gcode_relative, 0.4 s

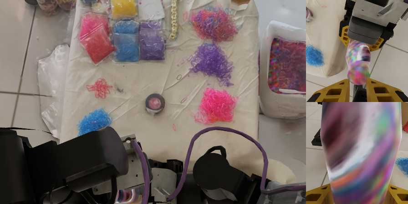R 90 57 288, -2 95 -32, 100 5 7, 47. L 81 93 420, 11 -30 -95, -94 -35 0, 15. Camera 1 3 1080, 31 3 -95, 6 -100 -1

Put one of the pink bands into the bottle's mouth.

T1 G91 G1 X0.0 Y0.0 Z0.0 A0.0 B0.0 C0.0 S3.5
T2 G91 G1 X82.7 Y-36.4 Z9.0 A1.7 B5.9 C22.2 S19.2
